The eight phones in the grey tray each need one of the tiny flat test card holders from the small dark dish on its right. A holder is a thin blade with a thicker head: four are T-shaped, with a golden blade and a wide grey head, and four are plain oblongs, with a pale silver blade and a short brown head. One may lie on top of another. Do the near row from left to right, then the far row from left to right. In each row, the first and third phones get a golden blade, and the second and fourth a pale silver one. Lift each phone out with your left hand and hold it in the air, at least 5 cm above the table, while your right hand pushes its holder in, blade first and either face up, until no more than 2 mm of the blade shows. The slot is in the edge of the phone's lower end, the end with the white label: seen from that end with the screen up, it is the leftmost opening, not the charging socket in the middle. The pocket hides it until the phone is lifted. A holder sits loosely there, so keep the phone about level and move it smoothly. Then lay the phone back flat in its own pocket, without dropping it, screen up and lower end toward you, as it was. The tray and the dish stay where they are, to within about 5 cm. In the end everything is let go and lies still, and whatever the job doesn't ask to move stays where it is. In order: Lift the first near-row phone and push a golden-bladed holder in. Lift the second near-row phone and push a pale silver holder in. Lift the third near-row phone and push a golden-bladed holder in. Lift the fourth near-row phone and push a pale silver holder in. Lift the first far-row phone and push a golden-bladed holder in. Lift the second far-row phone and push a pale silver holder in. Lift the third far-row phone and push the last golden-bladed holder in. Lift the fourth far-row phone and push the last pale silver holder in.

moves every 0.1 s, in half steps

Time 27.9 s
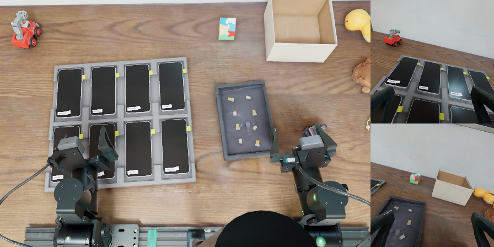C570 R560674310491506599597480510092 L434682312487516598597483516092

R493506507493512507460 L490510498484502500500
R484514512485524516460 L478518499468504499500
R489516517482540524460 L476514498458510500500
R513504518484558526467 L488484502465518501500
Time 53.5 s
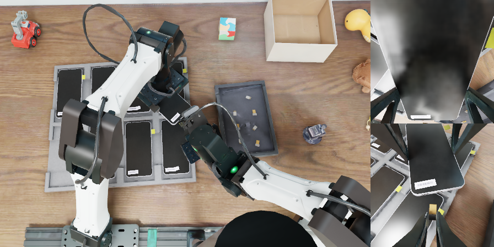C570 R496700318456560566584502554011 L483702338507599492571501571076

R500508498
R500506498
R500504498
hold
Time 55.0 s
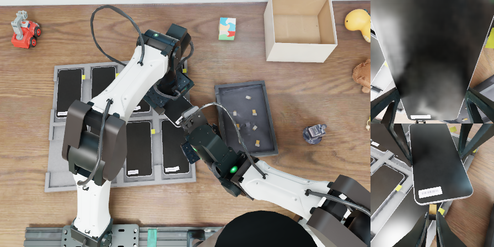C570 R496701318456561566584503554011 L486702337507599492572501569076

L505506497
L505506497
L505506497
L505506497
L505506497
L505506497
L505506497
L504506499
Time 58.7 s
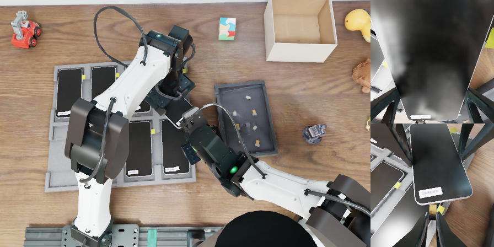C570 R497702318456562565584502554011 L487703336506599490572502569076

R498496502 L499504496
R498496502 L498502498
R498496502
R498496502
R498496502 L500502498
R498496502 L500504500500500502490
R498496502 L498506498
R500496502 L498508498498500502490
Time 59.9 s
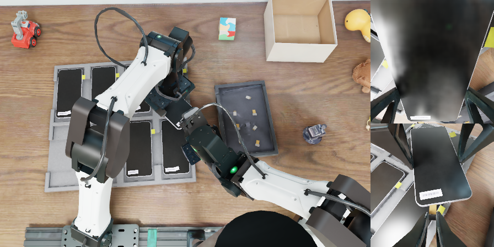C570 R496702318456562565584503554011 L487705336506599489572504570076

R500496502
R500496502
R498496502
R498496502
R500496502
R500496502
R500496502
R500496502
R500496502
R498496502
R498496502
R500496502 L497496504502492502490
R500496502 L495492505502486502490
R500496502 L493490507502478502490
R498496500 L493488509502472502490
R496496499 L491490509502468502490
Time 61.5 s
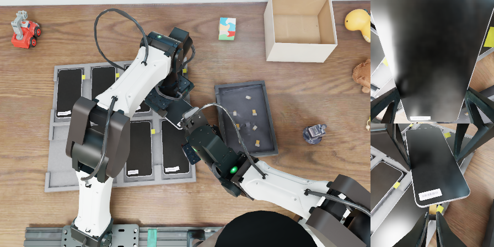C570 R497702318457562566584502553011 L486705335505599488566506575076

R496496499 L490490511502466502490
R494496499 L495490509504474501490
R492496497 L498490510504482501490
R492496497 L501490506504496499490
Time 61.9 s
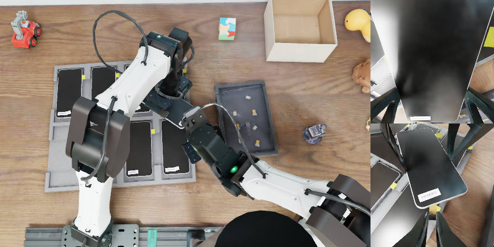C570 R498702319458562567585501552011 L486705335505599488559507580076

R491498495 L503490505504506499490
R491498495 L503490505504506499490
R493498495 L503490505504506499490
R492498497 L505490507504504499490
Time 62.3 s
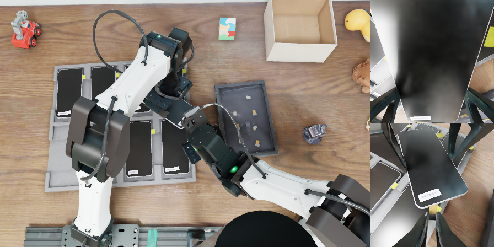C570 R498702318458562566585501553011 L486705335505599488560507579076

R494498497 L505490507504502499490
R494498497 L505490507507502497490
R494498497 L505490507507502497490
R496498497 L503490505
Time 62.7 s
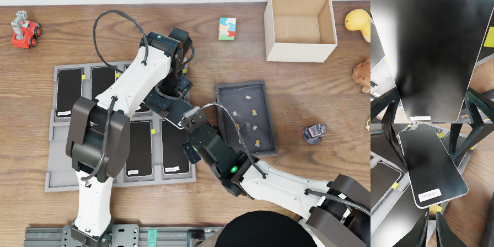C570 R497702318457562566585502553011 L486705335505599488561507579076

R496498497 L503490505
R496498497 L503490505
R496498499 L503490505
R496498499 L503490505
R496498499 L503490505
L504490503
L504490503
L504492503
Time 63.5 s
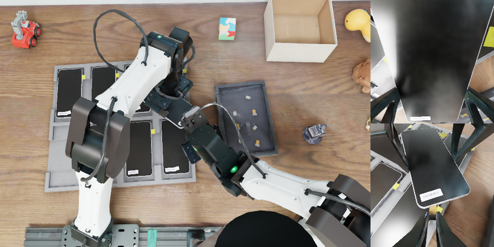C570 R497701318457561566585502553011 L486704336505599489562506578076

L502494500
L502496498
L502496498
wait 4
R502502500498486502490 L502498498
R502500502497472506490
R502502502495464503490 L502498500
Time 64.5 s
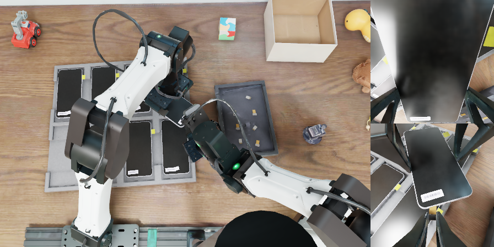C570 R497701319452561563581505558011 L486704336504599491562505579076

R500504500498460500490 L500498498498500500490
R498504500497460495490
R498506502497460493490
R495506503497464493490
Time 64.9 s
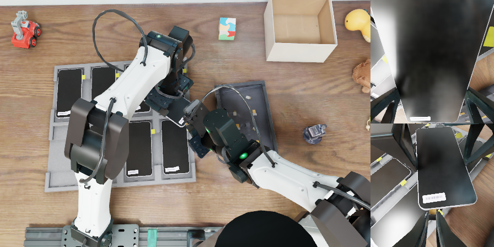C570 R497700320443563552570506571011 L486704336505599491561504579076

R493508505499468496490
R493510507499478496490
R493510509498486498490 L497500504
R495510509498490498490 L499500504
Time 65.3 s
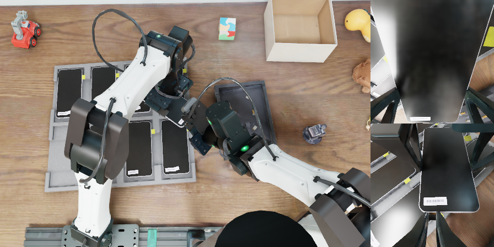C570 R496700320439564546564505577011 L486703336505599490562505579076

R495512509498494500490 L499502504
R497512508 L499502504
R499514506
R499514506
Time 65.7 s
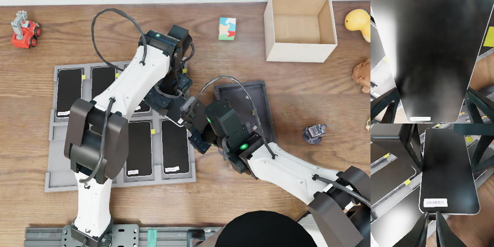C570 R496700321439564546563505578011 L486703336505599491562504579076

R501516504 L502504500
R501516504 L502504500
R504514503 L504504499
R504514501 L507504497
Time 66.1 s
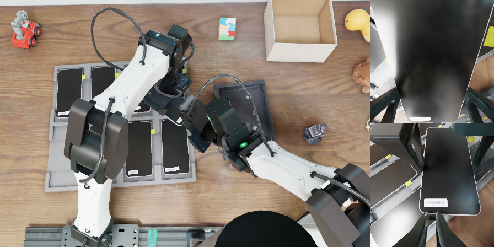C570 R495700321437564545561506579011 L485703337504600491562505579076

R506514501 L507504497
R506512501 L507504495
R506510501 L509502495
R506510501 L509500495
R506508501 L507500495
R506508501 L509500497
R506508501 L509500497
R506508501 L509500497
R506506501 L509498497
R506506501 L507498497
R506506501 L507498497
R506506501 L507498497
R506506501 L507498497
R506506501 L507498497
R506506501 L507498497
R506506501 L507498497
R504504499500502498516 L507498497
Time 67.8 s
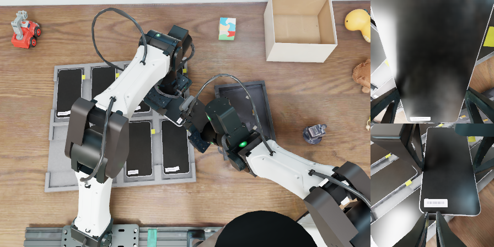C570 R495701322437564544561506579013 L485704337503600491562505579076

R505500497500502500516 L507498497
R511502492500502500512 L507498497
R518504489502502500500 L503498492
R527504482 L503498492
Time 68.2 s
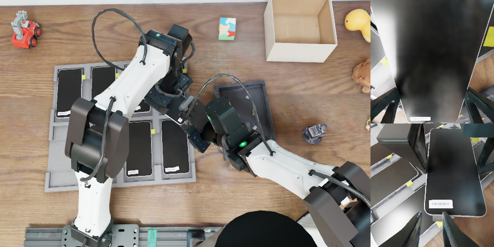C570 R495700321436563543560507580026 L486704338504600492561504579076

R534506475 L501500492
R534506475 L501500492
R528518476497502495500 L495500495499504504490
R523528479495502493500 L490502498501504506490
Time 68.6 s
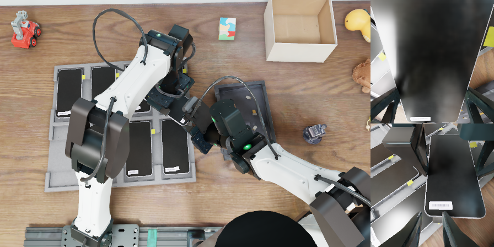C570 R496699321435562544560506580026 L488703337508599490561503579076

R523534479493502491500 L488502500503502509490
R525540480493504491500 L488502500503502507490
R525546480492504489500 L488502500503502507490
R525550480490504486500 L488502500501502506490
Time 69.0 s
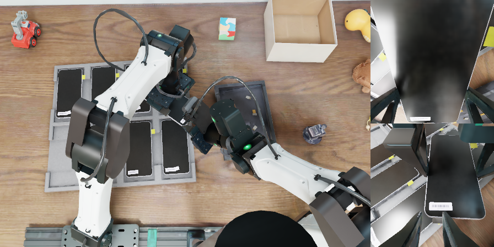C570 R496699321435561544560506580026 L488703337507599491562503579076

R525550480490504486500 L488502500
R525548480490504486500 L490500500
R527548480490504486500 L490500500
R527548480490504486500 L490500500
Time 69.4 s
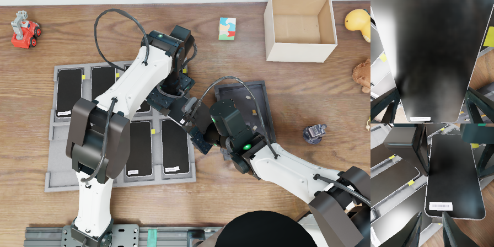C570 R496699320434561544559506580026 L487703337506599491562504578076

R527548480492506487500 L492500501
R527548482490506486500 L492500501
R529546482490506486500 L492502501
R527544484492506489500 L493500503
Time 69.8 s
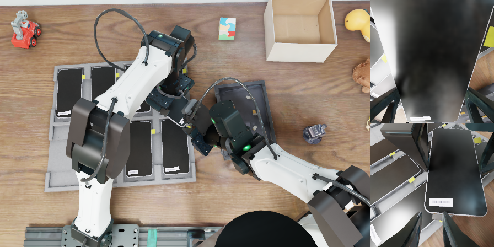C570 R496701319435562543559507581026 L487704336505599490562505578076

R522534487493506491500 L495500503
R513514496499504496500 L495500503
R501490506 L493500505
R499486506 L493500505
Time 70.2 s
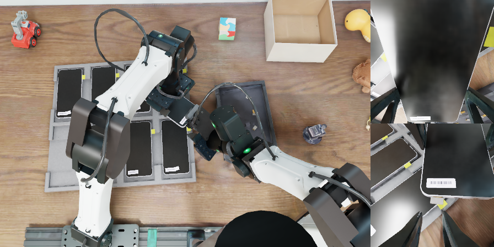C570 R499707317439568541561507579026 L487704336505599490562504578076

R497486506 L493500503
R497488506 L495500503
R497488504 L495500503
R497488504 L495500503
R497490504
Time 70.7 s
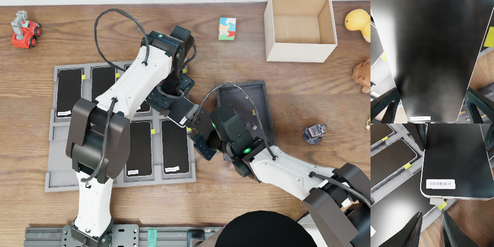C570 R499706317439567542561506579026 L487704336505599490562504578076

R499490504
R500492502
R500494502
hold
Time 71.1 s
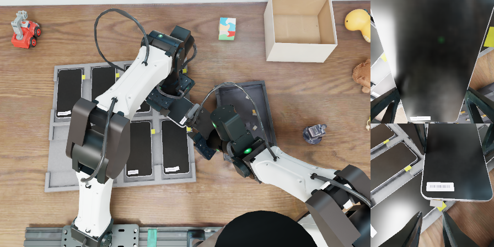C570 R499705318438567542561506579026 L487704336505599490562505578076

hold
hold
R517492494498504500494 L479502491502506500490
R534486487498508498494 L460502482500512500490
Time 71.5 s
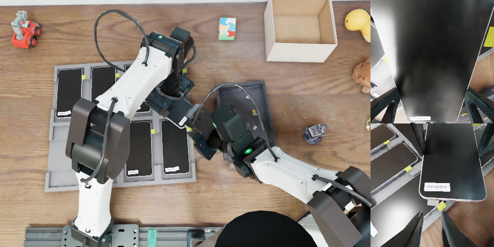C570 R499705317438566542561506579023 L487704336505599490563505577076

R547484483498520498500 L435498472500520498490
R553490486497530495500 L423486474507524495490
R554500488493534495500 L425480476509526495490
R554506490493536495500 L427482473507528497490
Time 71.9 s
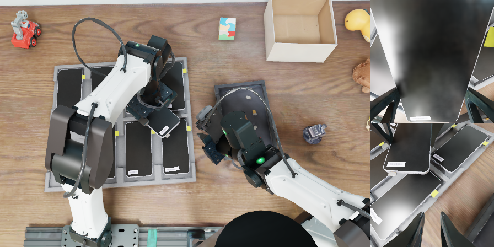C570 R507700315444567550570505571021 L473705329504599487570506571076

R554512492493536495500 L428490471505532497490
R556516492493538493500 L422494468505532497490
R541516494495528495500 L444492479505526497490
R541518494495528495500 L444492479505526497490
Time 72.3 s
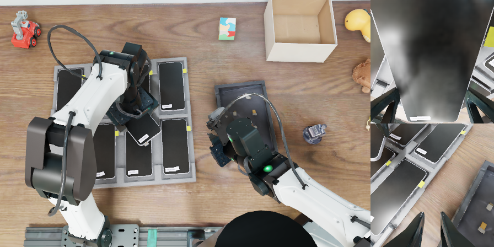C570 R514700314454568557581505559021 L462705324504599487579505562076

R544522492493530495500 L439494477505528497490
R550526491493534493500 L426496467505530497490
R539522494495528495500 L442494479507524497490
R541522494495528495500 L444494479507528497490
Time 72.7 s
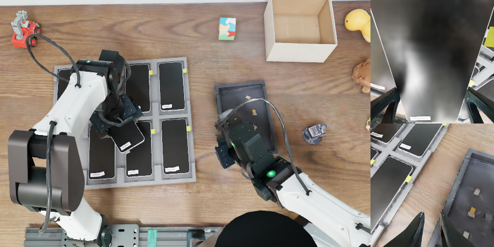C570 R519702314462569562587504549021 L452705320504599486584504554076

R546522493495530495500 L439496477505530497490
R552524492493534493500 L426498467503532496490
R542522492495528495500 L443496477504526499490
R539524494495528495500 L445496477504528499490
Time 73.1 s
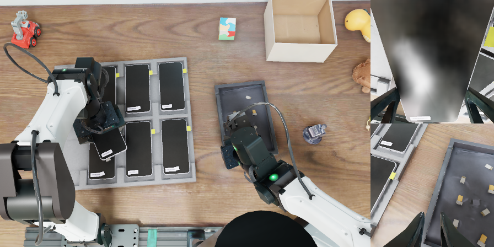C570 R525704314473571565594504535021 L440705315503599486590503543076

R544528492495530493500 L439498475504530499490
R548532491495534493500 L424500468505532497490
R540528490495528493500 L443498477504526499490
R536532491495526493500 L445498477504528499490
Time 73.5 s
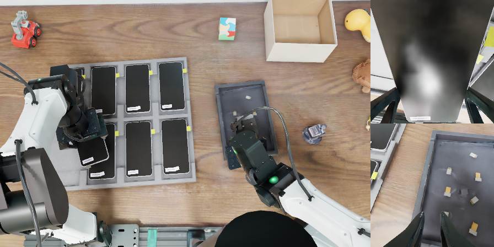C570 R530706313483572568598503522021 L429706310503599486595502532076

R534534491495526493500 L439500475504530499490
R536542489493528493500 L426500469504532499490
R529536492495522493500 L443500477504528499490
R525532494497516495500 L449506478504530499490
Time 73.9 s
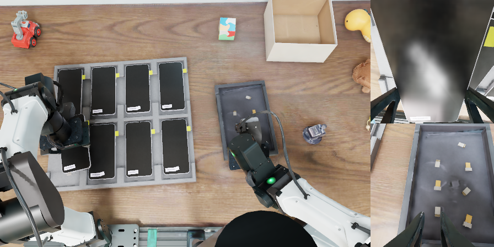C570 R533709313491573568599502512021 L420706306503599486597501523076

R521528493497510495500 L449512478504528499490
R520530491495506495500 L449514476502526498490
R517526493495504493500 L459512480502524498490
R515524492495504493500 L474518488504520499490
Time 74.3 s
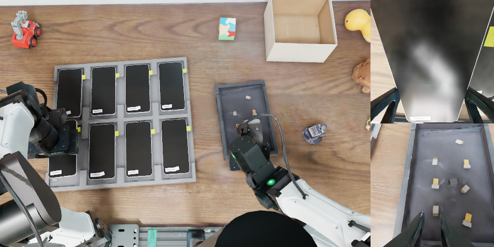C570 R534711312491572569599502510021 L411708302502599487599500511076

R515520494495504493500 L485524492506514499490
R513518494495504495500 L493526493506510499490
R513518494495504495500 L495522493505506497490
R513518494495504495500 L497516495
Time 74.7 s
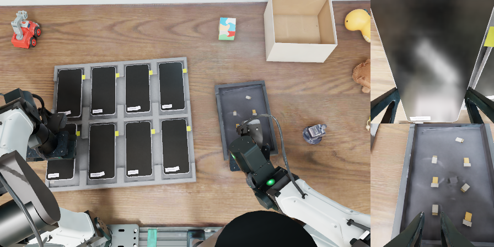C570 R535712312492573568600502510021 L409712301501599489600500506076

R513514496497504495500 L498516500505502497490
R509508497 L502520500507500497490
R504504499 L504522499505500497490
R502500500 L506520499
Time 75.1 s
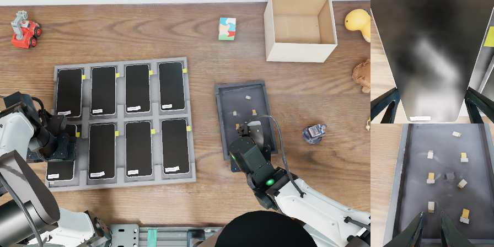C570 R536713311494574567600500508021 L408714301500600491600501506076

L506514501
L506510501
L506508499
L506508499
L506508499
L506508499
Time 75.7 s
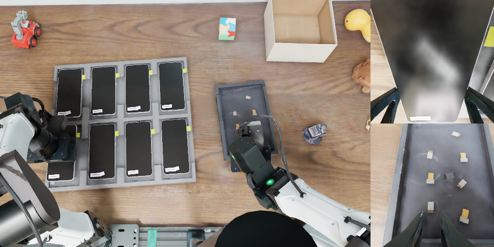C570 R536713312495574567600500508021 L408715301500600492600501505076

L506508501
L506506501
L506504501
L504504501
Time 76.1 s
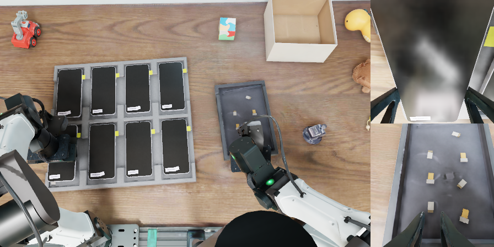C570 R536713312495574567600500508021 L408715301501600492600500506076

hold
hold
hold
L500504500
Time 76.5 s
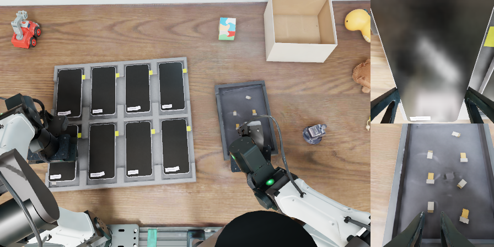C570 R536713312495574567600500508021 L409716301502600492600499506076

L500510500
L500514498
L500514498
L500512498
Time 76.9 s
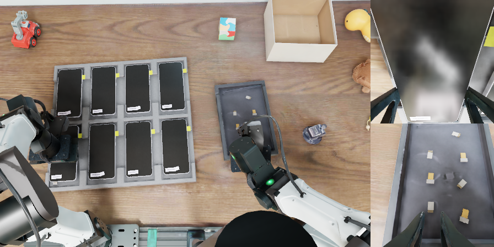C570 R536713312495574567600500508021 L408718301501600492600499506076

L500512498
L500508498
L500504498
hold
